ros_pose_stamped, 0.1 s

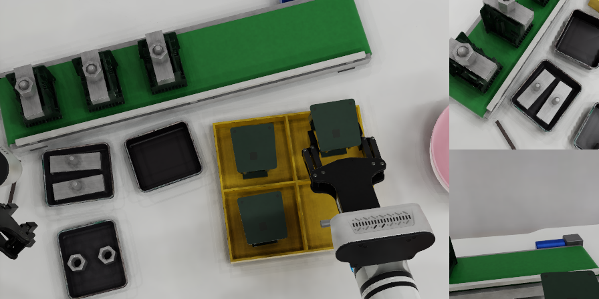R 359 -150 75, 91 -4 -42, -5 -100 0, 50. L 339 239 117, 14 -20 -97, -82 -57 0, 25. Camera 166 35 950, 23 -5 -97, -22 -97 0
right_pose: {position: {x: 0.3585, y: -0.1498, z: 0.0754}, orientation: {x: 0.843, y: -0.019, z: 0.537, w: 0.014}}
right_gripper: {position: 0.0500}
left_pose: {position: {x: 0.3389, y: 0.2389, z: 0.1172}, orientation: {x: 0.879, y: -0.462, z: 0.108, w: 0.055}}
left_gripper: {position: 0.0245}

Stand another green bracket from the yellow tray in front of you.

right_pose: {position: {x: 0.3582, y: -0.1492, z: 0.0753}, orientation: {x: 0.843, y: -0.017, z: 0.537, w: 0.012}}
right_gripper: {position: 0.0435}
left_gripper: {position: 0.0244}
